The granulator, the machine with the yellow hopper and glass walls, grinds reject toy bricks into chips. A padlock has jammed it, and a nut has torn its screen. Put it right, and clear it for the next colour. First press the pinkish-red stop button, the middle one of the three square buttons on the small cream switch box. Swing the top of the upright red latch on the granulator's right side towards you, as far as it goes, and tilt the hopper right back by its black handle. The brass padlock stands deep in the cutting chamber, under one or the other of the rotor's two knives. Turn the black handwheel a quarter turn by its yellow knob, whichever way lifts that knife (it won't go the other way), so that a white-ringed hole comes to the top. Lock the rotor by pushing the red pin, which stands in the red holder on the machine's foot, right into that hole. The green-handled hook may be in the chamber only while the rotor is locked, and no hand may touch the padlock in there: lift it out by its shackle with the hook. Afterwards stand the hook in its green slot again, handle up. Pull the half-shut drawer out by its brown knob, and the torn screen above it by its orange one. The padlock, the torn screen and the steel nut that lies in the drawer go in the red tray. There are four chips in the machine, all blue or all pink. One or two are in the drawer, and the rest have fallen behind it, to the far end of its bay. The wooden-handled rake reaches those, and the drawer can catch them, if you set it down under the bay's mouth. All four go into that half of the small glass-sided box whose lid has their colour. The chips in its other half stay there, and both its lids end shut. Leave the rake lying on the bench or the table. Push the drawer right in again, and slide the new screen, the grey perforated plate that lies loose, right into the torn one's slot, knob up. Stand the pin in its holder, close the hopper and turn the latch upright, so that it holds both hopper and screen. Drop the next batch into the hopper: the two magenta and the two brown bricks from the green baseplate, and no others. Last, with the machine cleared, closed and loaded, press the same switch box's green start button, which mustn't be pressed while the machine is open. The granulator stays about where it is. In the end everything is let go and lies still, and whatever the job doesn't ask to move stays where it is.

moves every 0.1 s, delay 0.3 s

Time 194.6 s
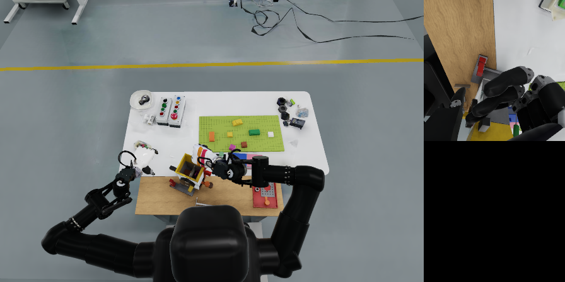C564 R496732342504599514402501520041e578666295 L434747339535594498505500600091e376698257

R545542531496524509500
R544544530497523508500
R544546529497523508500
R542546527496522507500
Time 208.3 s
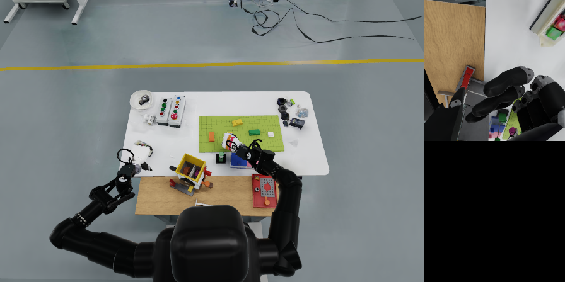C564 R529775379514598511406510532030e574693301 L424758350533594505486500599091e379706262

R466445475497490501490 L488522518499491499500
R466447473497491501490 L493515513500495499500
R464453467497490501490 L498506507
R463455465497490500490e498478494 L501502502
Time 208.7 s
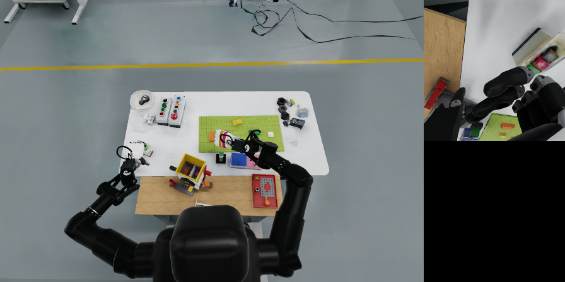C564 R518755371511599507402510519030e576680300 L416770359533594510470501595091e383714267

R462462461497491499490 L502500501e502507499
R460466458498491500490 Le502508499
R460475454498491499490 L502504498
R460481452498491498490
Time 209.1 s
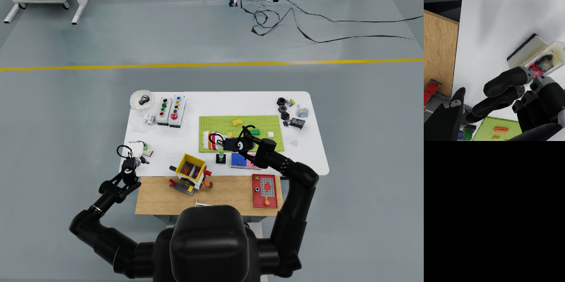C564 R504737358510599503401510505030e575669298 L414772362533594511467500594091e384716269

R465492458499493497490
R471500464499495497490
R482509477499497498490
R490514487500498499490
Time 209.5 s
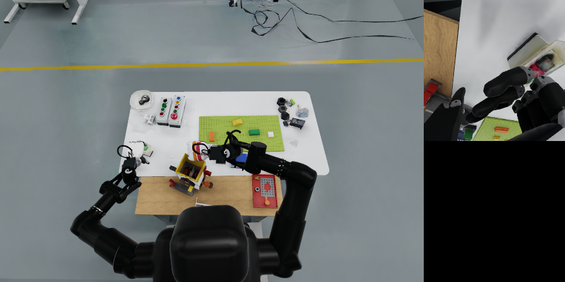C564 R486728338512599501401512493030e569663297 L415772362533594511467501594091e385717269

R497519495
R500522498
R501514500 Le502506499
R501505499 Le502506499
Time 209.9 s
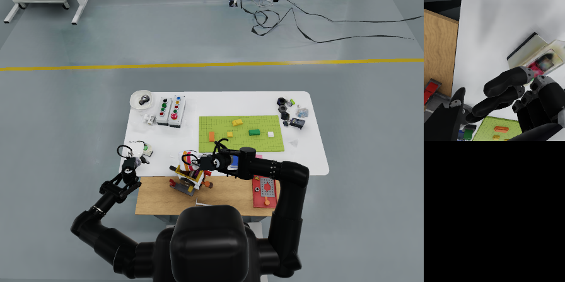C564 R481732331514599500401514490030e565663298 L415772362533594511467501594091e385718268

L501504498
hold
L499498501
L499498501
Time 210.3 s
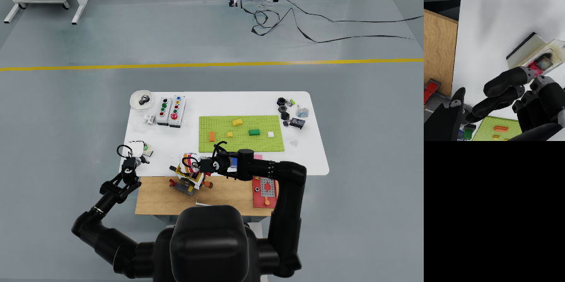C564 R481737331514599500402514490030e564665299 L415772362533594511467501595091e385719268

hold
hold
hold
R500500500500500500521
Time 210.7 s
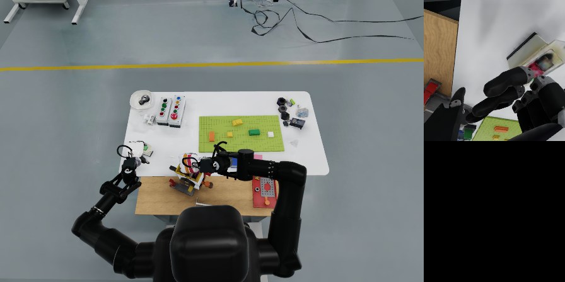C564 R481737331514599500402514490030e564665299 L415772362533594511467500594091e385719268

R500500500500500500521
R500500500500500500512
R500501500500500500505
hold
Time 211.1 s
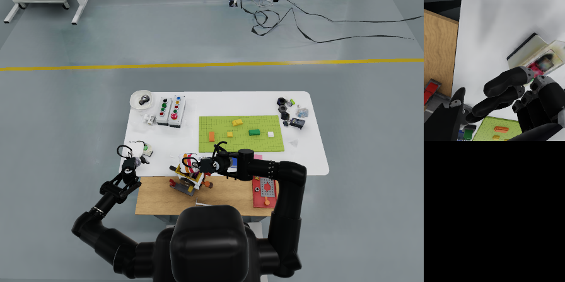C564 R481736331514599500402514490039e564665299 L415772362533594511467501594091e385719268

hold
hold
R500491500
R500481500
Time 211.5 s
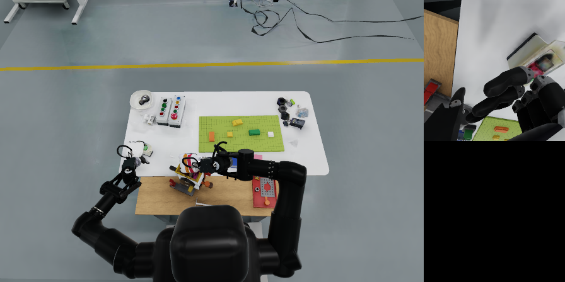C564 R481737331514599500401514490041e564665299 L415772362533594511467501594091e385719268

R503477501
R507479502501502500500
R522483501500507500500
R534484500500510500500
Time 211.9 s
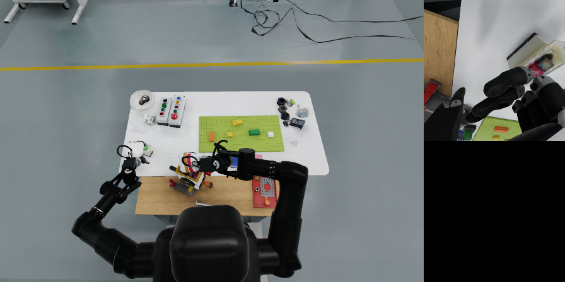C564 R482733331514599500402514489041e566663298 L415772362533594511467501594091e385719268

R547482501501513500500
R554479500501515500500
R558478500501516500500
R557478500501516500500
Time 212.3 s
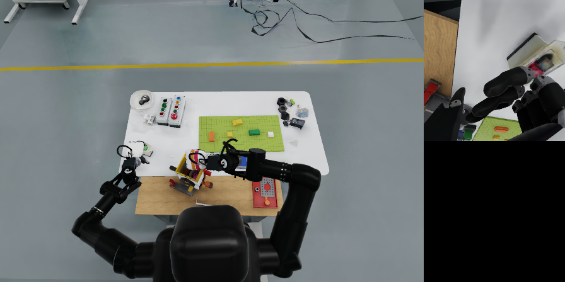C564 R492726331514599498401514500041e574660293 L415772362533594511467501594092e385719268

R550481500500514500500e535502473
R544483501500512501500e529504476
R531489500500509501500
R522492500500506500500
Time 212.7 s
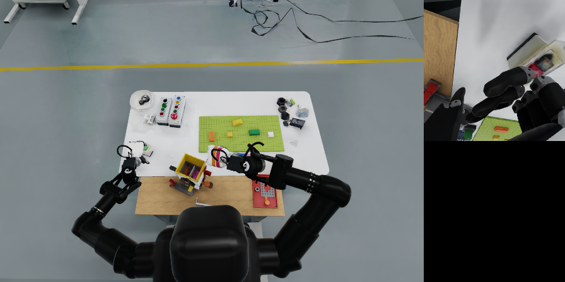C564 R514718330514599496403515521041e589657283 L415772362533594511467501594092e385719268

R510496499
R504498500
hold
hold
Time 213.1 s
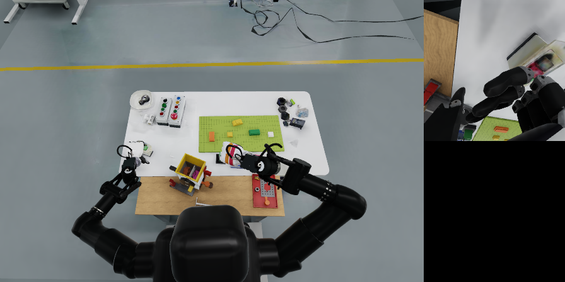C564 R525714330513599494406514531041e597658276 L415772362533594511467501594092e385719268

hold
L501508500
L501516500
L501519499
L500516499
L500513499
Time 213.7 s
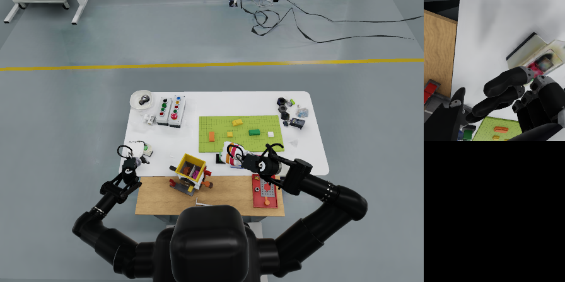C564 R526714330513599494406514532041e597658276 L415774362533594511467500595092e386720268

L500512499
L500507500
L500504499e503506499
Le502505498
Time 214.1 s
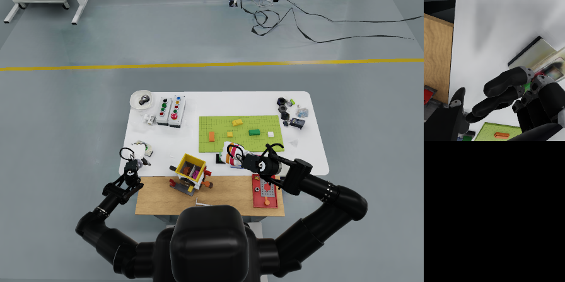C564 R526714330513599494406515532041e597657276 L415780362533594511467500595092e387722268

L500503498
L500502499
hold
hold
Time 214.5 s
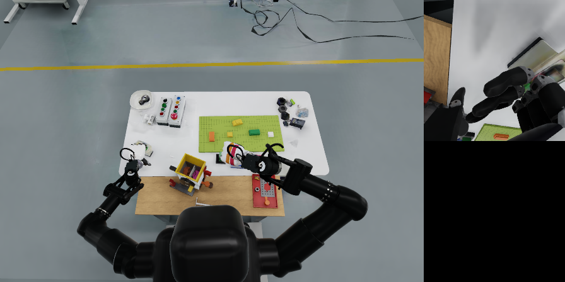C564 R526714330513599494406515532041e597657276 L415780362533594511467500594092e387724268

hold
L500492500
L500484500
L497472497
L495467493
L491466485
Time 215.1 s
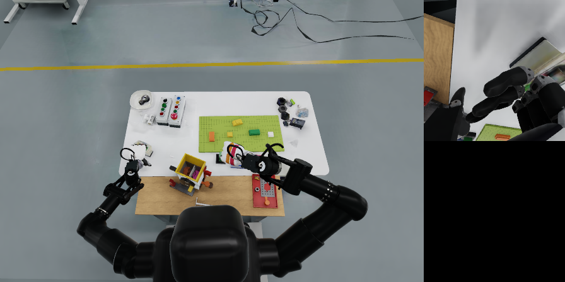C564 R526714330513599494406514532041e597657276 L415779362533594510468501595092e387723267

L489468478
L489478479e488489480
L490485484e493494484
L495497489
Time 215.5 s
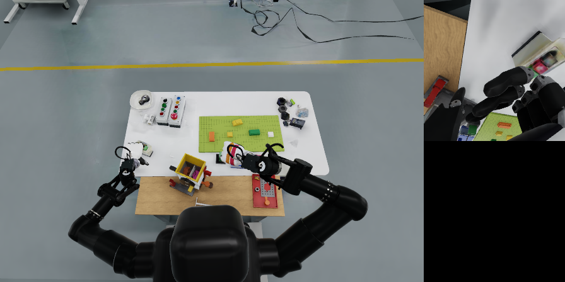C564 R526714330513599494406514532041e597657276 L415767357534593511468501595092e383718264

L497499495
L498499500
L498498501
L498498501
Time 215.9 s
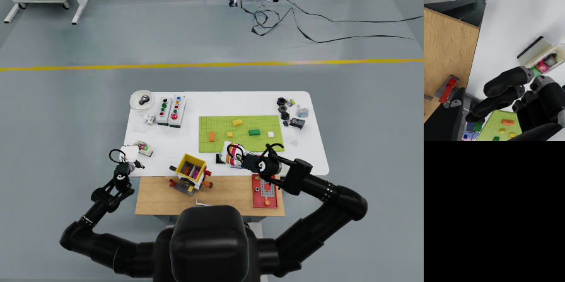C564 R526714330513599494406514532041e597657276 L412762352533594510468501595092e380715259

L499498501
hold
hold
hold
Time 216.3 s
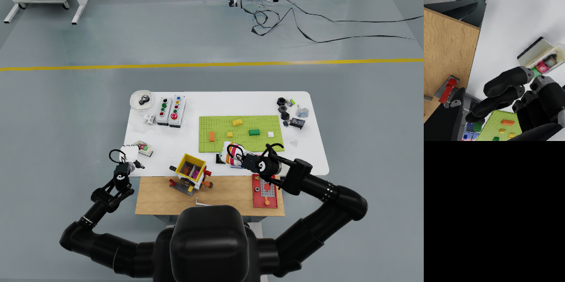C564 R526714330513599494406514532041e597657276 L412762352533594511467501595092e380715259

hold
hold
hold
hold
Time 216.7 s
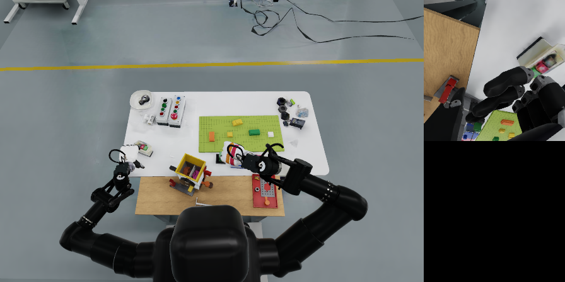C564 R526714330513599494406514532041e597657276 L412762352533594511467501595092e380715259

hold
hold
hold
hold
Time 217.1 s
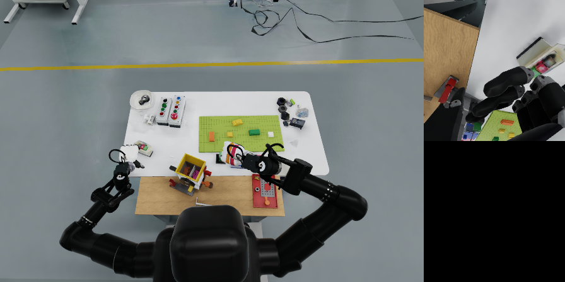C564 R526714330513599494406515532041e597657276 L412762352533594511467501594092e380715259

done
